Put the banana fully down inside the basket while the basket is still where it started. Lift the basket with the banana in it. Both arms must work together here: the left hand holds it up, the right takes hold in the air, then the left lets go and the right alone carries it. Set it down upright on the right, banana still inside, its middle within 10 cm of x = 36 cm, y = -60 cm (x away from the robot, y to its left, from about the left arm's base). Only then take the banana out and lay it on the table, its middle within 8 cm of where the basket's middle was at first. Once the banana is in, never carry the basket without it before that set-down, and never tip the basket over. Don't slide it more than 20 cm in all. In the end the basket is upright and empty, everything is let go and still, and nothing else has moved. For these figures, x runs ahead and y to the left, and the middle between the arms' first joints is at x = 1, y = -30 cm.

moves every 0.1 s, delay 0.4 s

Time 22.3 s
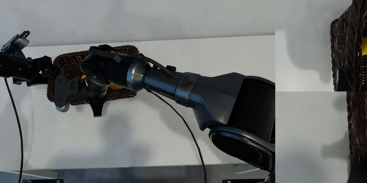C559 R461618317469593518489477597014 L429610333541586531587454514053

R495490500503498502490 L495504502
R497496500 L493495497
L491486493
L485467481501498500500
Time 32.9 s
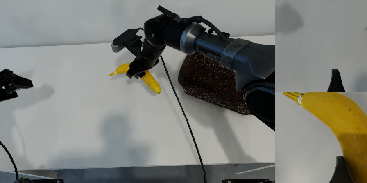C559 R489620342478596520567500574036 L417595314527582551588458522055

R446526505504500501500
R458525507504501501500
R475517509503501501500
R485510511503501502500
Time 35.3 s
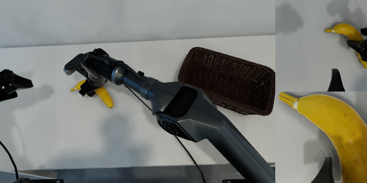C559 R453640343476594526566496575060 L417595314527582551588458522055

hold
hold
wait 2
R502492498
R504484496
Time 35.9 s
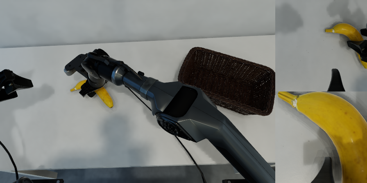C559 R453640342476594526566496575060 L417595314527582551588458522055

R509465490
R512450486501499501500
R514445483503499503500
R513446483505499505500
R509460487505500506500
R503471490504499505500
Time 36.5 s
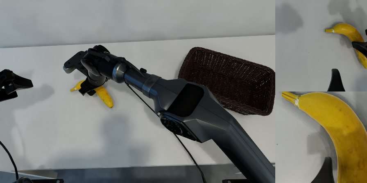C559 R456631341476594526566496575060 L417595314527582551588458522055

R499486493502499503500
R498495495
R497500497
R497500497
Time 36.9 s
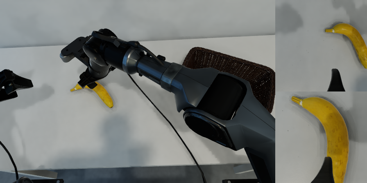C559 R460615337471591531567496575060 L417595314527582551588458522055

R497500497
R497500498
R498500499
hold
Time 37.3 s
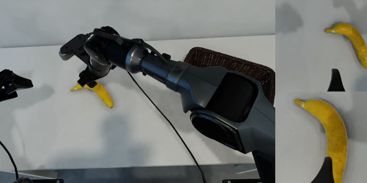C559 R460614337470590531566496575060 L417595314527582551588458522055

hold
hold
hold
hold
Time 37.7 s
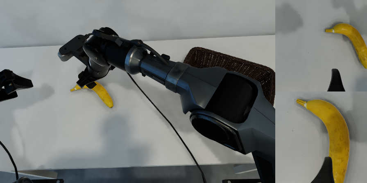C559 R460614336470590531566496575060 L417595314527582551588458522055

hold
hold
hold
hold
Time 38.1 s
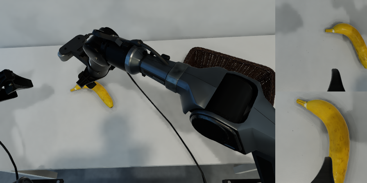C559 R460614336470590531566496575060 L417595314527582551588458522055

hold
hold
hold
hold
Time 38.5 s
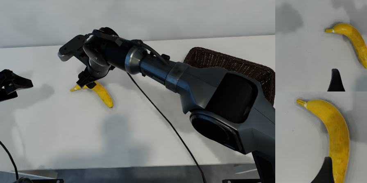C559 R460614336470590531566496575060 L417595314527582551588458522055

done
